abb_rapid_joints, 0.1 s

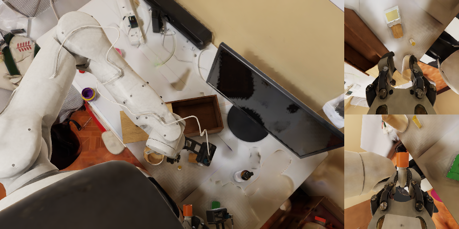R joints -22 -14 -19 -120 0 -22 26, 180 -112 109, -12 81 -58, 63 -39 -68, 24. L joints 2 -52 19 -118 12 22 -59, 295 84 113, 9 -15 -98, -87 -50 0, 37. Camera 200 -2 1041, 17 22 -96, 79 -61 0
T_ROB_R: MoveAbsJ [-21.7,-13.8,-19.1,-120.4,0.1,-21.9,26.1], vmax, fine, tool0;
T_ROB_R: g_MoveTo 24.0;
T_ROB_L: MoveAbsJ [1.9,-52.1,19.0,-117.8,12.0,22.1,-58.7], vmax, fine, tool0;
T_ROB_L: g_MoveTo 37.1;

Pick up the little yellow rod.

T_ROB_R: g_MoveTo 0.0;
T_ROB_L: MoveAbsJ [3.2,-52.1,19.3,-118.9,13.2,23.5,-56.9], vmax, fine, tool0;
T_ROB_L: g_MoveTo 37.5;
